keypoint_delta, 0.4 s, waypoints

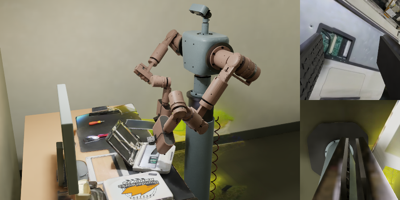R 69 870 1827, -11 99 8, -31 -11 94, 4. L 15 763 1412, -33 78 53, -18 -60 78, 43. Camera 873, 0 34 94, 100 0 0

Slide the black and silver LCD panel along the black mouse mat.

R505501521498499511499499502 L500500500501503496500497503
